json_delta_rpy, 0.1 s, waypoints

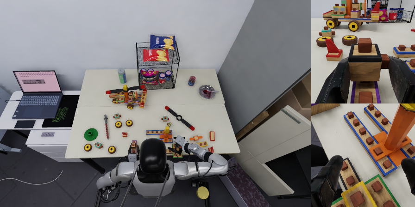R 204 -127 88, 40 72 -57, 87 -49 0, 70. L 193 130 60, 100 1 1, 1 -100 1, 42. Camera -157 8 1169, 53 -2 -85, -1 -100 2

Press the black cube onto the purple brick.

{"right": {"position": {"x": -0.5, "y": 0.7, "z": 0.8}, "rotation": {"roll": 0.1, "pitch": 0.1, "yaw": 0.0}, "grip": 0.84}, "left": {"position": {"x": -0.2, "y": -0.4, "z": -1.2}, "rotation": {"roll": 0.0, "pitch": 0.0, "yaw": -0.2}, "grip": 0.00}}
